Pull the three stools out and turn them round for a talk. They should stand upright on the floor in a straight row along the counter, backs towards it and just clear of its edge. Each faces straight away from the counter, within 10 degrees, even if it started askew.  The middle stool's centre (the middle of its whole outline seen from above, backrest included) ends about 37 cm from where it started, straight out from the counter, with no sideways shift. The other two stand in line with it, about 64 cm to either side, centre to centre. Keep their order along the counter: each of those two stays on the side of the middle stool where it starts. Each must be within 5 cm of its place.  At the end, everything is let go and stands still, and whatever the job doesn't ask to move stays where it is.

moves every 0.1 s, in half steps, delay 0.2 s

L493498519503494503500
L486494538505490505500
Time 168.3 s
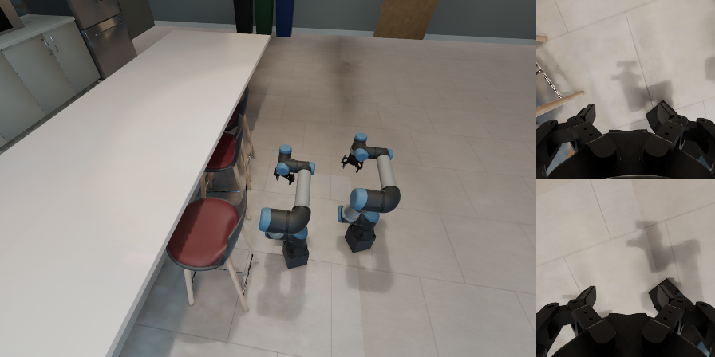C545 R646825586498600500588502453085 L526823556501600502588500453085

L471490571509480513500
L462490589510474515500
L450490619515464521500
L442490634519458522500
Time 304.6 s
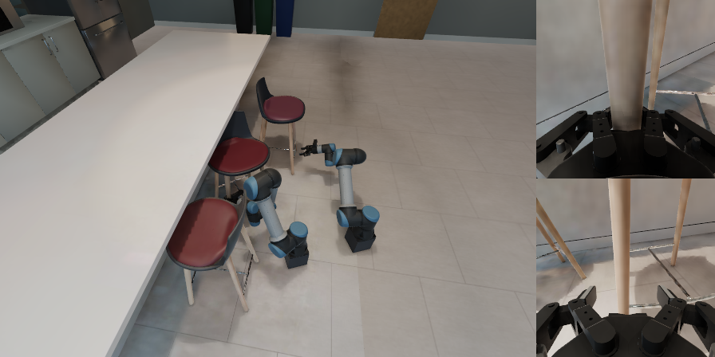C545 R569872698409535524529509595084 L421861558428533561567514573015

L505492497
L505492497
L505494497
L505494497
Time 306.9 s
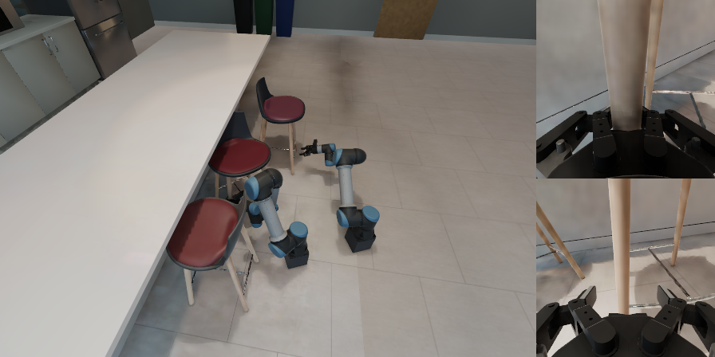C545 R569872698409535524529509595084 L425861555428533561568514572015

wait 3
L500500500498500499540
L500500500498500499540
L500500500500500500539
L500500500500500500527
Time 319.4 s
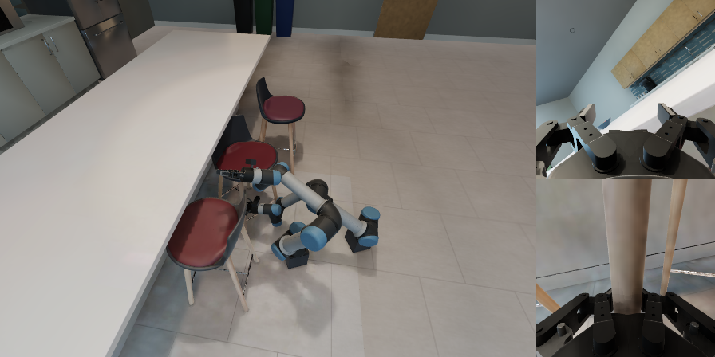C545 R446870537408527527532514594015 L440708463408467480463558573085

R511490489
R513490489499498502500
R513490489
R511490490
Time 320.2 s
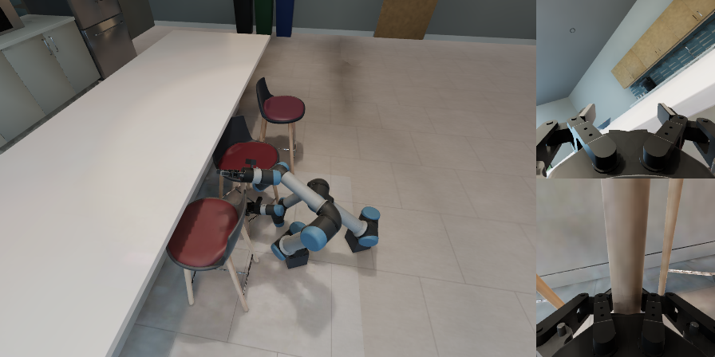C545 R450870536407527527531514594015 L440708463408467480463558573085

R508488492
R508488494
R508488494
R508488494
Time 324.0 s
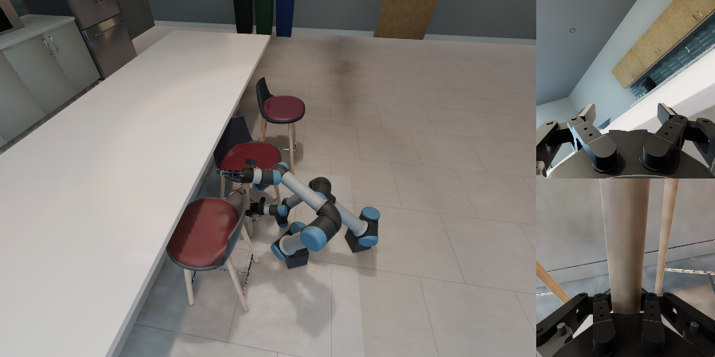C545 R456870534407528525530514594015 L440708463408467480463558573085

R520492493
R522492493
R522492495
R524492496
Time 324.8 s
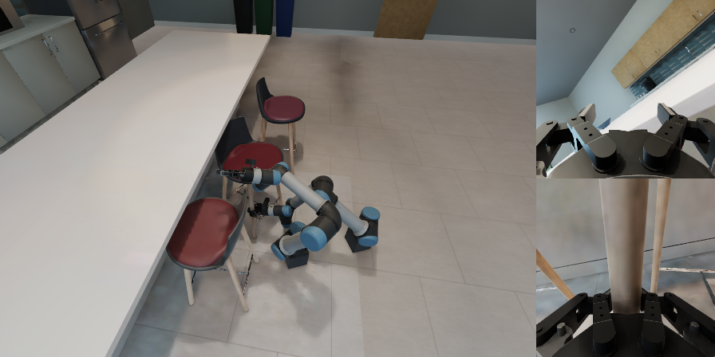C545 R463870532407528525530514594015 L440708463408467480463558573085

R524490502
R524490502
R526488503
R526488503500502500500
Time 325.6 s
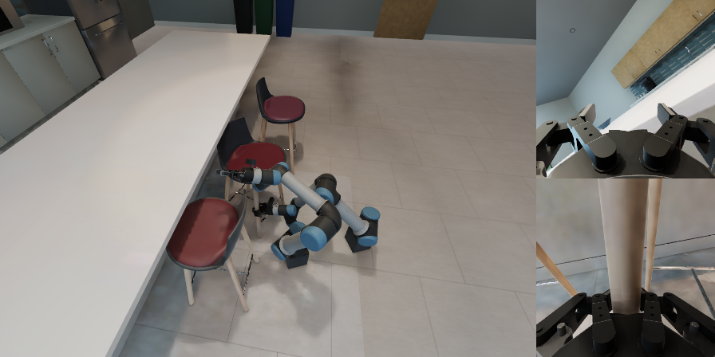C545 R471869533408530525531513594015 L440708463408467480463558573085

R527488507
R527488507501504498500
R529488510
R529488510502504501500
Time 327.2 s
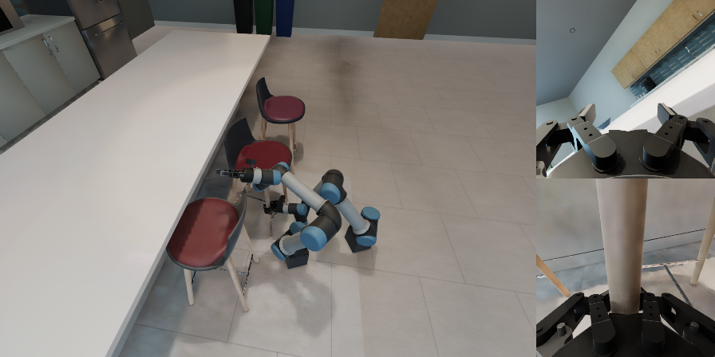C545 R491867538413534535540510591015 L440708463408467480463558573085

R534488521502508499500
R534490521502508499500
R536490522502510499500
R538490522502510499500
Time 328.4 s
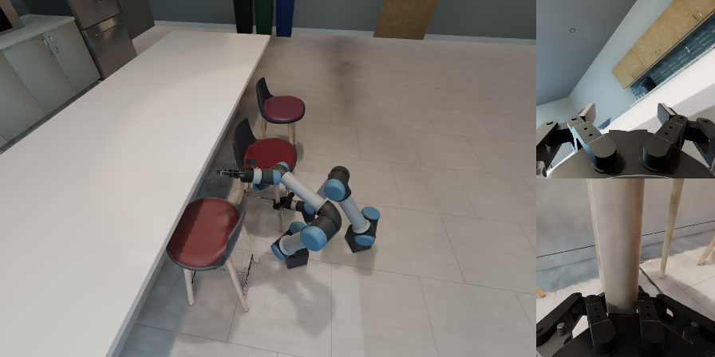C545 R509865548421536549554506584015 L440708463408467480463558573085

R524492519502508501500
R521492516502506501500
R512494509
R508494508
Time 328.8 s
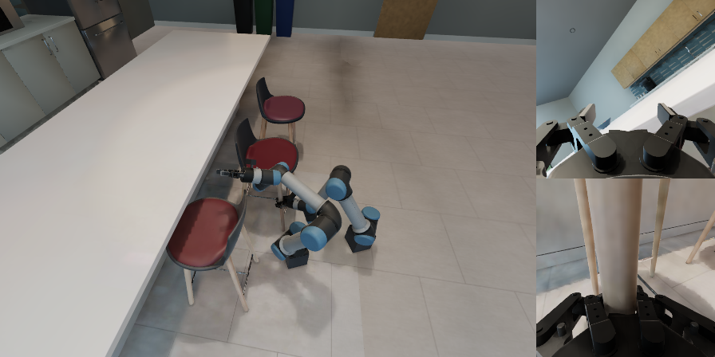C545 R514864552423536553558504581015 L440708463408467480463558573085

R505496505
R505496505
R503496503
R503496503
R503496503
R503496503
R503496503500502500540
R503496503500502500540
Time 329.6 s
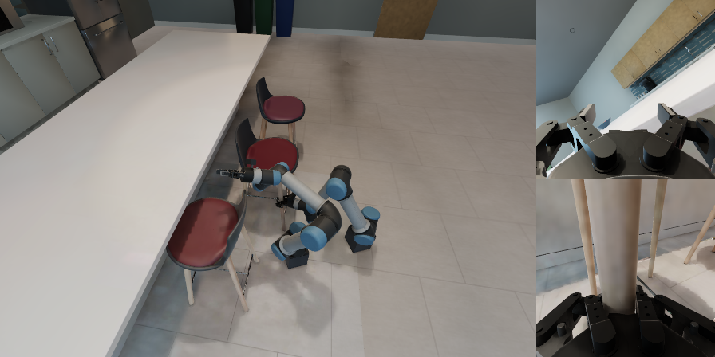C545 R515864552424536554559504581015 L440708463408467480463558573085

R503496503500502500538
R502496501500500500525
R502496501500500500513
R502496501
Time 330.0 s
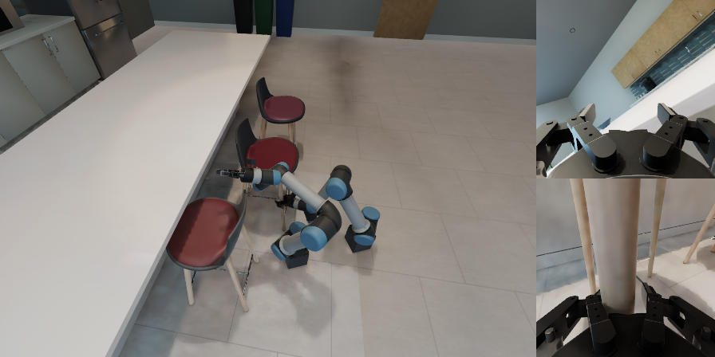C545 R515864553424536554559504580048 L440708463408467480463558573085

R504498501
R502498501
R502498501
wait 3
R515490491500502500530 L497504518501506498500
R530484481500502500530 L492506537500512494500
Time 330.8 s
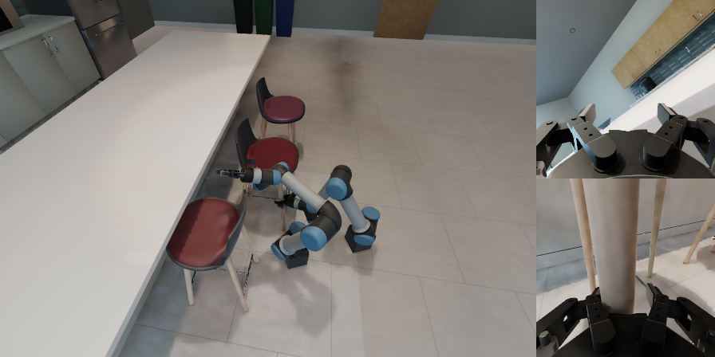C545 R515864553424536554559504580055 L440708463408467480463558573085

R554470467499502502528 L488512569499522487500
R567464458499502502515 L487516590498526485500
R581454468499506502500 L491524620497534481500
R585452483501508504500 L495528635498540477500
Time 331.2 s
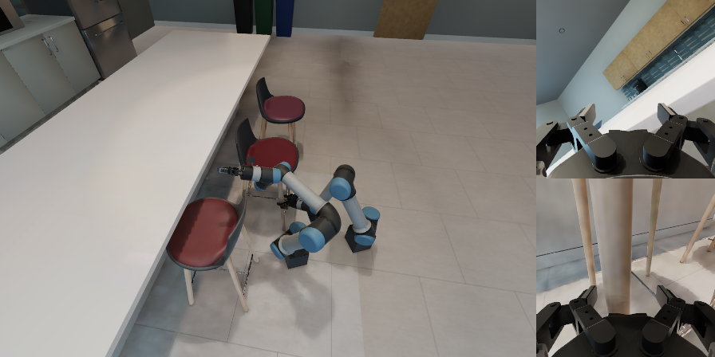C545 R522860549425536555560504580083 L438709471405472489473560575085

R594444519500518506500 L505532644497544472500
R600442543500524508500 L514534644497542472500
R608438570501532511500 L527534642496542474500
R612438579501534513500 L536534640499542473500
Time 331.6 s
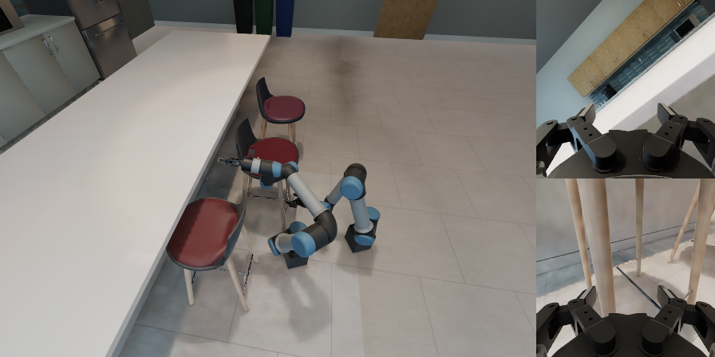C545 R538851548428534561566506575085 L438715496402487514502564577085

R611438575502536515500 L547534634497540472500
R609438566500536516500 L556534635497540470500
R582450534500524515500 L565534629496538468500
R558458509499514512500 L571536624497538466500
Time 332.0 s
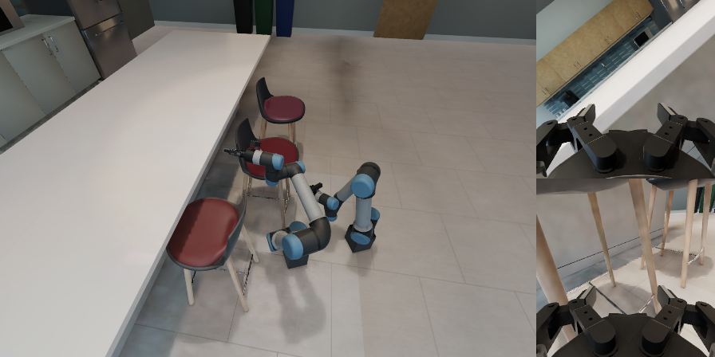C545 R558840561441528575580511559085 L444722522408505539533562571085

R521472466500500508500 L579538618493532465500
R502476445498494508500 L581542616493530465500
R473484400497478505500 L586544612488526466500
R457486373495468505500 L589548610486524465500
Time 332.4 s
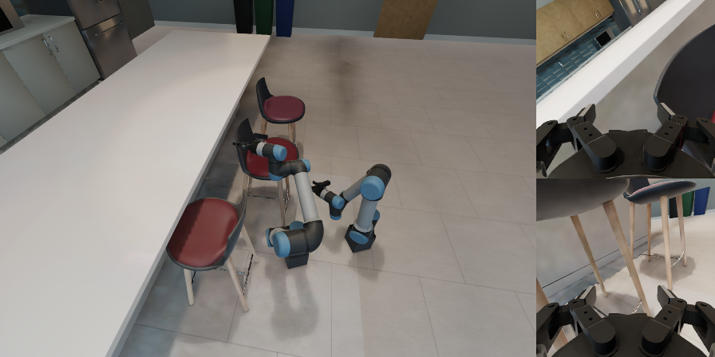C545 R568832561445524580583517553085 L457730545422525558561554558085

R448492352496462501500 L594548605482520466500
R448494352496462501500 L597550602480518466500
R450496352496462499500 L601550595477514469500
R452494353496462499500 L604552592477512471500
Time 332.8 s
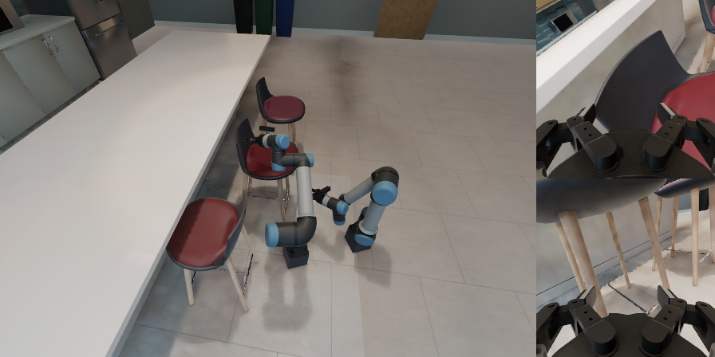C545 R560830539430525567571521567085 L474739566439547564579544543085

R454492351497462497500 L610552587476508475500
R455492350497464497500 L613552581475508477500
R452488351497466495500 L619550575472504480500
R450486352497468495500 L620550571472502482500
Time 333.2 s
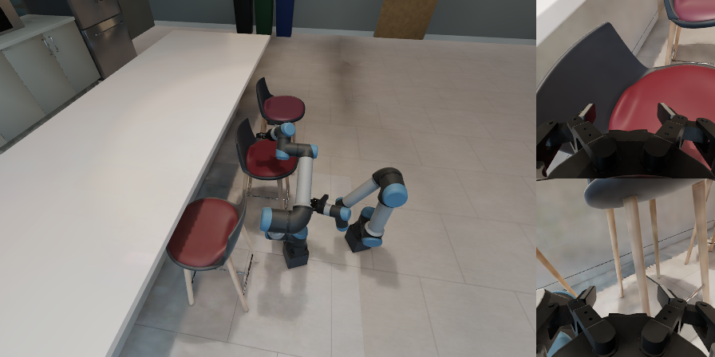C545 R552829512416527548554521582085 L493748582454566559589534531085

R442482359500470494500 L623548566473498487500
R436482359500474494500 L624548562473496491500
R424480366502480492500 L628546556474496497500
R419480369502484492500 L629546553475494500500
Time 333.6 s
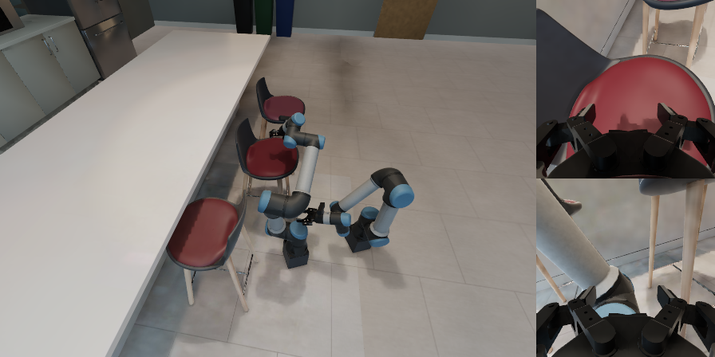C545 R542826485410531530537521591085 L516758595462580547592530525085

R408480379504488493500 L631544545478494505500
R404482384504490493500 L634544541479492509500
R395484390506494491500 L618536531483494510500
R392488393506496491500 L601530526487494511500
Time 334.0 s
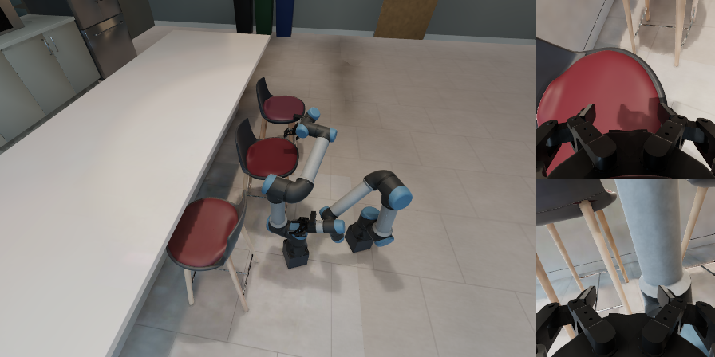C545 R524821459409535521528517594085 L543767605458586531591536523085

R387490396506498493500 L568522516492496508500
R386494400505500495500 L553516512494498507500
R384496399505500495500 L526508505
R386500398505500495500 L512502501
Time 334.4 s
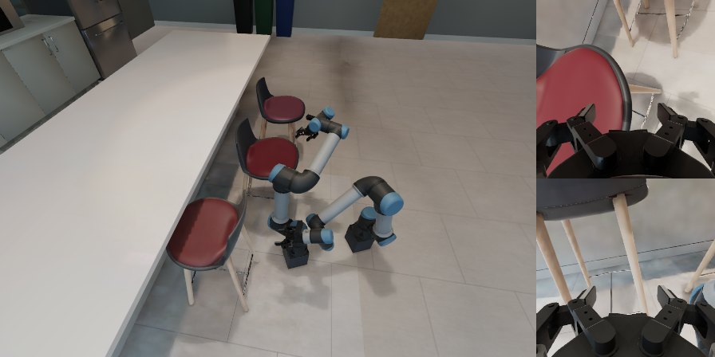C545 R506819443410538521527512595085 L557772609453585524588542523085

R389502396
R389506394502500499500
R392510391
R395516388502498501500
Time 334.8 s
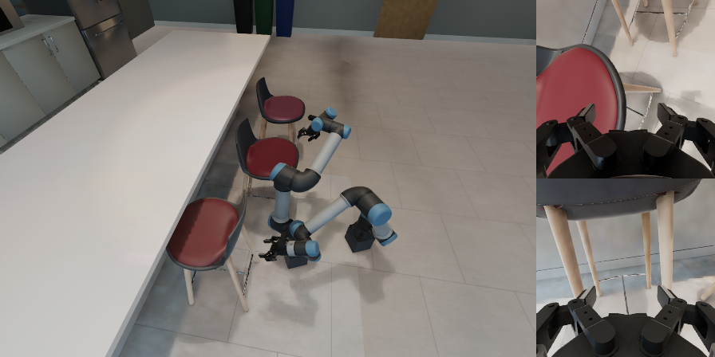C545 R485818425411539522528509596085 L559772609453585523588543522085

R412518400
R430520413
R454516438
R469516453499498502500
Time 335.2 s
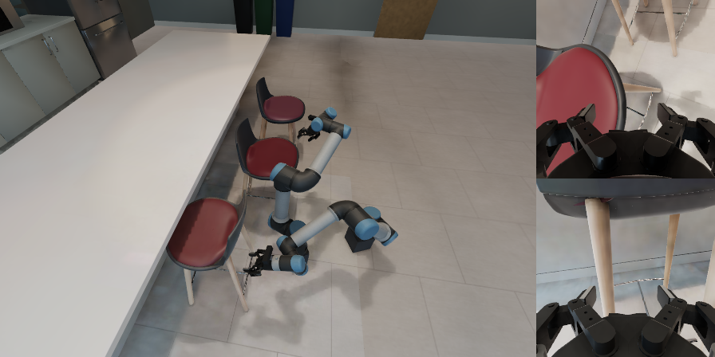C545 R467819406410538522527509596085 L559772609452585523588543522085

R486512476
R495510486
R499506496
R499506496
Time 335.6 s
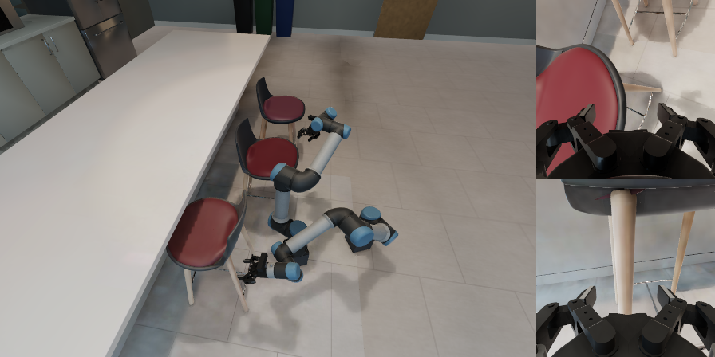C545 R462821399410537521526509596085 L559772609452585523587543522085

R499506496
R501508496
R501508496
R501506496
R501504496
R501504496
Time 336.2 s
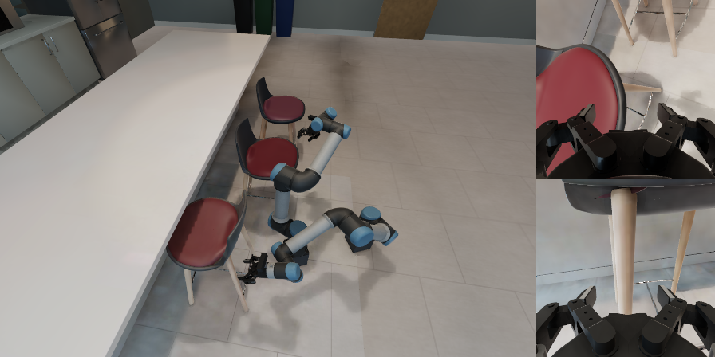C545 R462821399410538521526509596085 L559772609452585523588543522085

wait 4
R483510502
R470518504
R448528509
R438530515501500498500
R433530518
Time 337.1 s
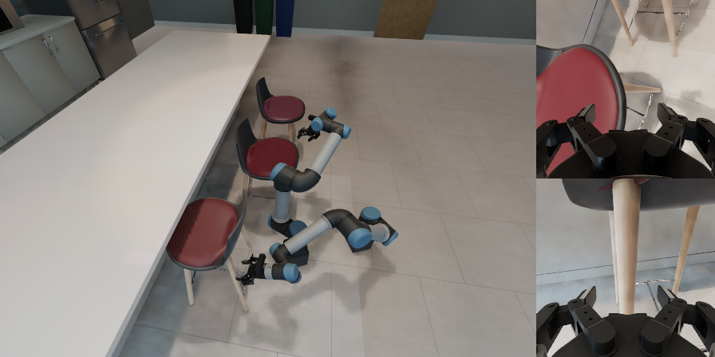C545 R458823399410538521526509596085 L559772609452585523588543522085

R438528517
R451522514502500501485
R460518512502500501485
R475510510500500500472
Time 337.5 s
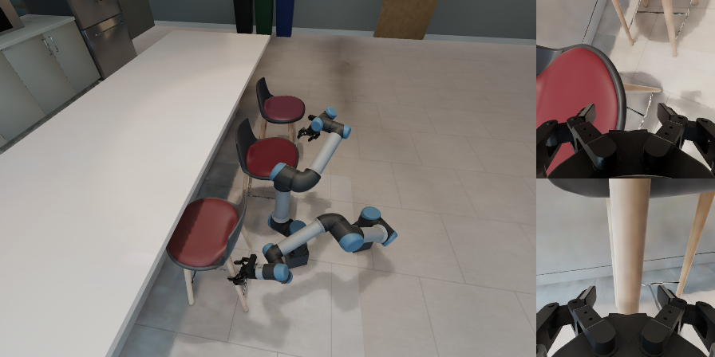C545 R447829401410538521526509596084 L559772609452585523588543522085

R481508508500500500485
R492502506500500500460
R495502505500502500460
R498498506500502500462
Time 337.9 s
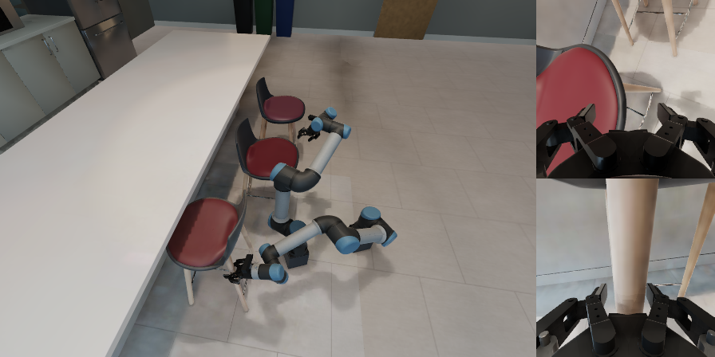C545 R443831402410538521526508596053 L559772609452585523588543522085

R498498506500502500478
R499496504500500500492
R499496502
R499494502
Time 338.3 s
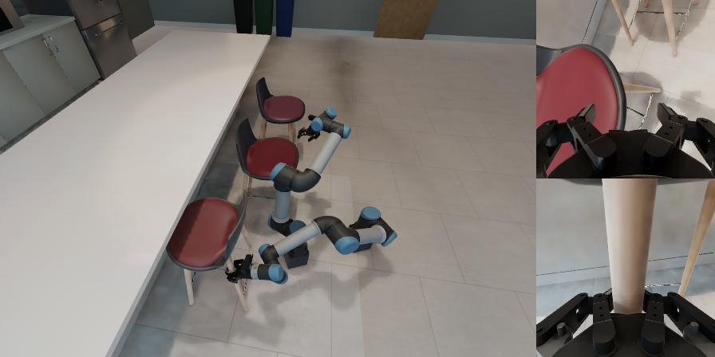C545 R443831402410538521526508596015 L559772609452585523588543522085

R499494502
R499494502
R499494502
R499494502
R499494502
R499494502
R499494502
R499494502
R499496502
R499496502
R500496500
R500496500
R500496500
hold
R504498499
R507498498
R509498496500498500500
R512496495
R517496492
R517498490
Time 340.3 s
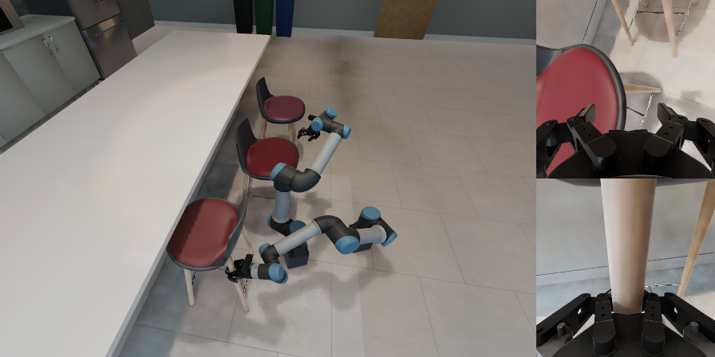C545 R443831402410538521526508596015 L559772609452585523588543522085

R520498489
R520498487
R521498485
R521500485500496500500
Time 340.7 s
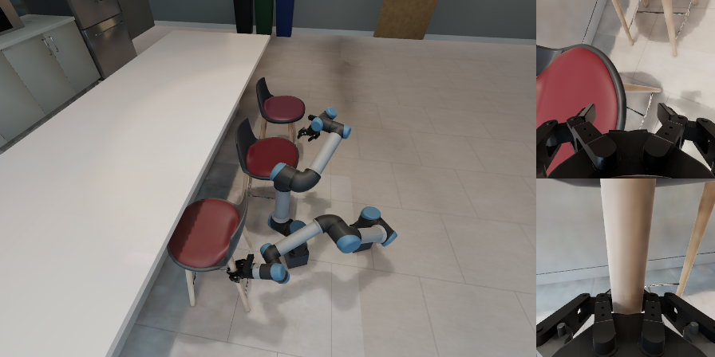C545 R445831402410538521526508596015 L559772609452585523588543522085

R521500483
R523500483
R523500483
R523498483
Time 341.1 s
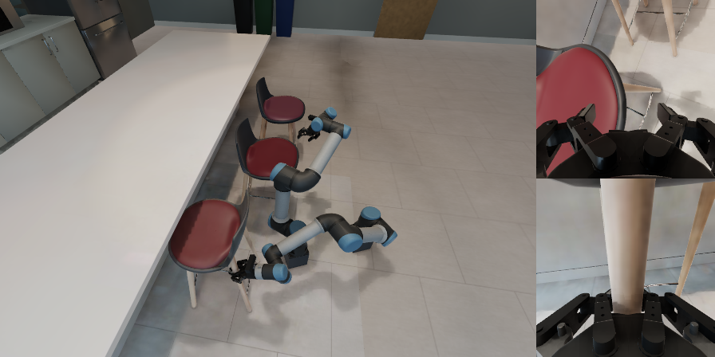C545 R448831401410538520525508596015 L559772609452585523588543522085

R524498481
R524500481
R524500481500496500500
R523500483
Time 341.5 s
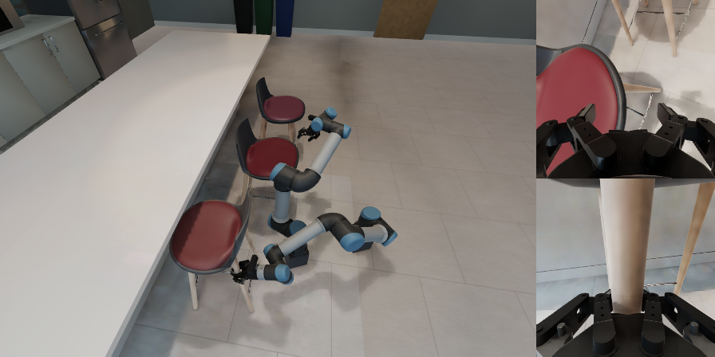C545 R451831400410538520525508597015 L559772609452585523588543522085

R523500483
R525500482
R525500482
R525500482501496498500
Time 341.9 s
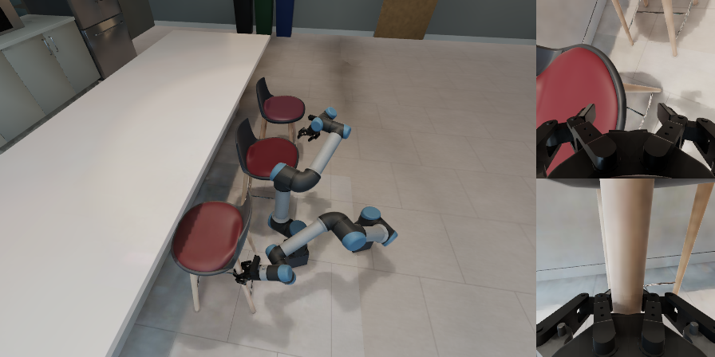C545 R453831399410538519524508597015 L559772609452585523588543522085

R523500483
R525500484
R525500484
R525500482500496500500
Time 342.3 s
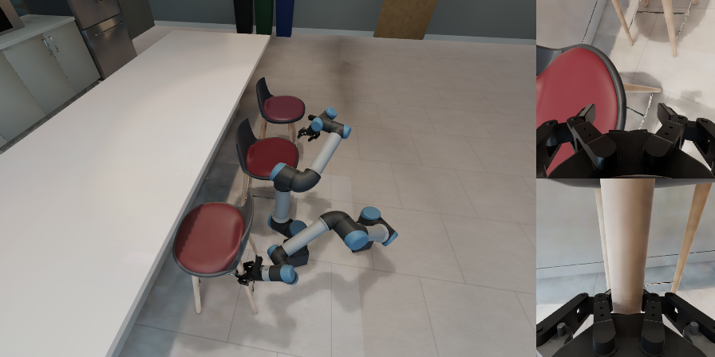C545 R457831398410539519523507597015 L559772609452585523588543522085

R525500482
R525498482
R525500484
R525500484500496500500
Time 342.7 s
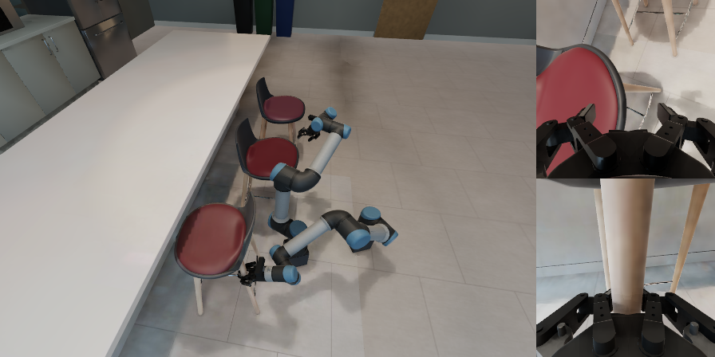C545 R460831397410539518522507597015 L559772609452585523588543522085

R527500484
R527498482
R525498484500496500500
R525500484
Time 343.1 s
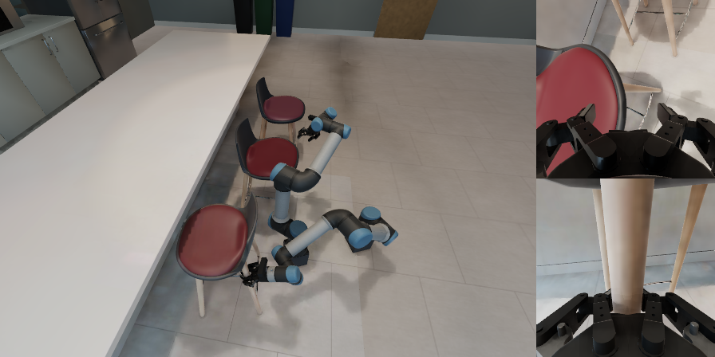C545 R463830396409539517521507597015 L559772609452585523588543522085

R525500484
R527500484500496500500
R527502484
R527500484
